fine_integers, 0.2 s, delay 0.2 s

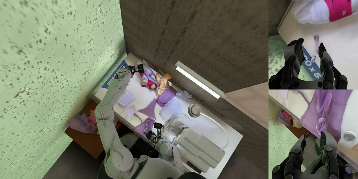R 184 153 56, 1 63 -78, 28 -75 -60, 33. L 543 542 52, 51 5 -86, -62 -67 -41, 33. Camera 218 303 1330, 15 10 -98, 57 -82 0
18412,15296,5584,-24442,-3404,-1384,3305,54256,54202,5185,-25700,11169,-6776,3300

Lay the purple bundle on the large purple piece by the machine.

18594,14607,9198,-24442,-3449,-1458,3442,53840,54165,8850,-25690,11216,-6800,3374
